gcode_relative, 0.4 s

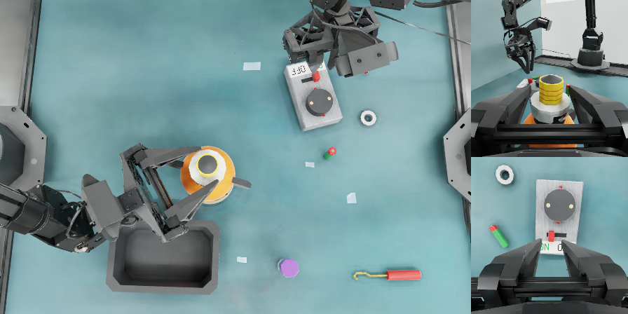R 159 -135 95, -25 -7 -97, -31 95 1, 27. L -41 78 160, 47 -88 9, -88 -47 -2, 52. Camera -151 35 781, 20 -2 -98, 0 -100 2

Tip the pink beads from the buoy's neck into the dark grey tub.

T1 G91 G1 X-18.1 Y17.5 Z11.4 A1.0 B2.9 C-7.4 S54.2
T2 G91 G1 X-8.0 Y19.1 Z6.4 A0.0 B0.0 C0.0 S52.2
